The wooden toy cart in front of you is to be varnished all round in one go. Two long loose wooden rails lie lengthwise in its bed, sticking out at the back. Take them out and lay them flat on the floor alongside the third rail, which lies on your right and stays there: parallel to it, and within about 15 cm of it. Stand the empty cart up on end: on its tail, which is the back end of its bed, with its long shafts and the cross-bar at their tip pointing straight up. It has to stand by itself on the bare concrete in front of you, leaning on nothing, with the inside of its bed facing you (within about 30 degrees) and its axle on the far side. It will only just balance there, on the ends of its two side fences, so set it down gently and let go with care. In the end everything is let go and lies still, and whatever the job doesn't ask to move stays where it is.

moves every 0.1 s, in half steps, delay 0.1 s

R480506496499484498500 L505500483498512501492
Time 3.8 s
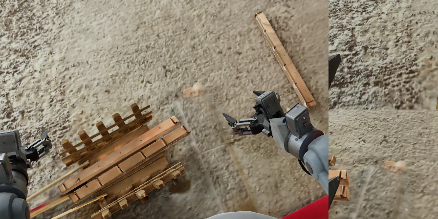C566 R548739360455559567582497557101e617675231 L414742342486560579598500518101e439696192

R459512492498470493500 L508502465495526503492
R454514495500464492500 L505502456494530505485
R450514492500462494500 L507500456494530505490
R454518493498462493500 L509500457493530502485e416450467
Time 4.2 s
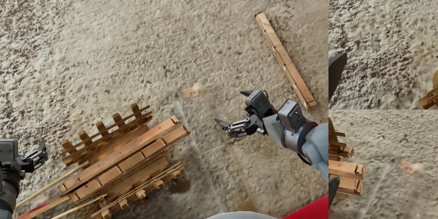C566 R539741358443562554566495575101e621673240 L416742335500562578600502498087e428690186

R454516493498462491500 L507500456493530502490e415446471
R454516493498464491500 L509502457494530505485
R454514495498464493500 L511504455494530505489
R454514495498462493500 L511504455493530504485
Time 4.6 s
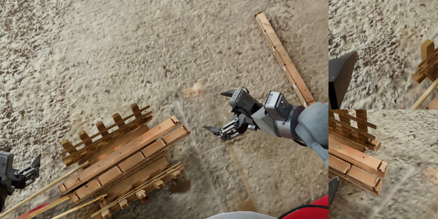C566 R530744355434566536543494590101e623672255 L417742326516566574597504476070e413680181

R456516495500462492500 L507504456493530504489
R454516495500464492500 L507506456493530502485e441446495
R454516495498464491500 L505508454493530504490e444446498
R453514497498464493495 L505508456493530504485
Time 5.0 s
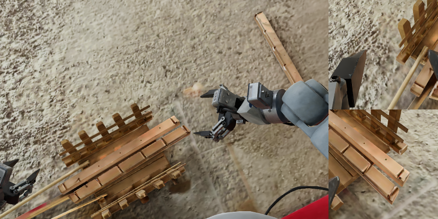C566 R521747353431570517516493598101e619673269 L419743317530569565589504455053e402671180

R453514497498464493495 L506504458493530504490
R452516494498464493500 L504504457493530504485
R451514496500464494500 L504502459495530503490
R451514496500462494500 L499504475497516503493
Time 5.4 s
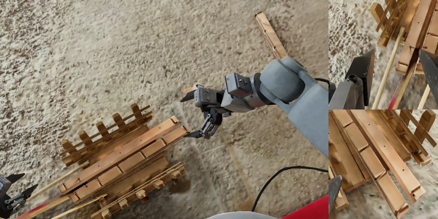C566 R511750352432573497489494599097e610675283 L421743309542573554577503436037e396663180

R454514495498462493500 L494504492
R473508500499480496500
R477508501499484496500
R476512495500478494500
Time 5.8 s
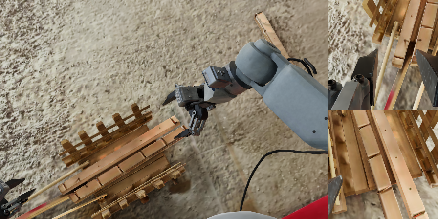C566 R505752351437576484470496595097e600676294 L420743308542573553576504435035e394662181

R465506498499476496500
R483504501499488498500e481484536
R487506500499492498500e488480532
R494510500501488496500
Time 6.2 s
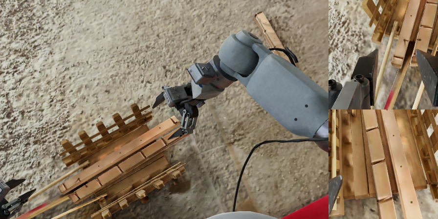C566 R500753350441577476460497591097e594675300 L420743308542574553576504435035e394662181

R486504498501486498500
R486504498499488498500
R485506500499490498500
R485504500501490498500e481482530
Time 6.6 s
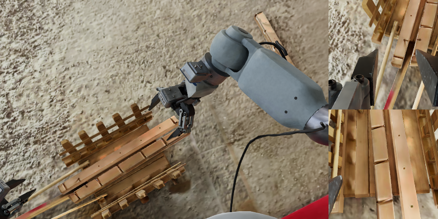C566 R497754350444578471452498587097e590673305 L420743308542574553576504435035e394662180

R490504499501492498500e491478529
R501504502
R503502503
R503500503
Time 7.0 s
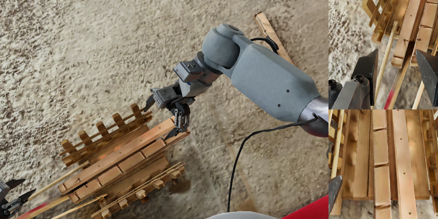C566 R495754349446578469448498586097e588671308 L420743308542574553576504435035e394662180

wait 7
R486526492
R470550483
R462560472
R467564471
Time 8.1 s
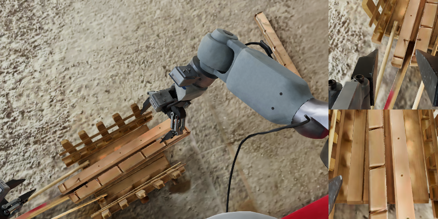C566 R491761348445578470448497586097e584673307 L420743308542574553576504435035e394662180

R468564474
R467564471
R469562472
R472556475e463512497
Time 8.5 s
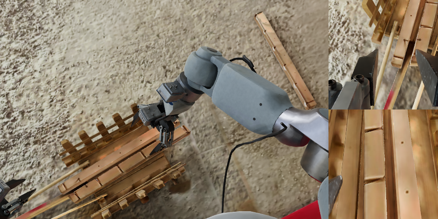C566 R484773344445578470448497586097e576677306 L420743308542574553576504435035e394662180

R477548479
R482538484
R486522492
R488518492
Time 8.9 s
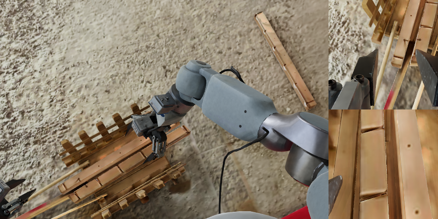C566 R480780340446578469449498586097e570679306 L420743308542574553576504435035e394662180

R488516492
R486516490
R490514491
R490514491
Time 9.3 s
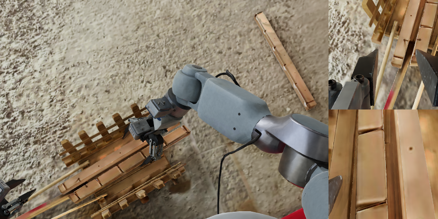C566 R478783339446578469449498586097e567680306 L420743308542574553576504435035e394662180

R490512493
R488512490
R492510493
R495506496500502500460
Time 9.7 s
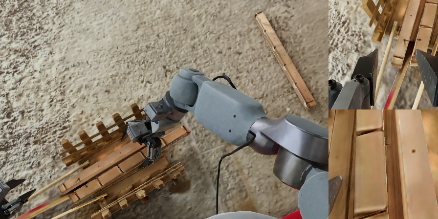C566 R477786338446578469449498586097e565680305 L420743308542574553576504435035e394662180

R497502497500502500460
R497502495500500500460
R499500496500500500460
R499502496498500499460
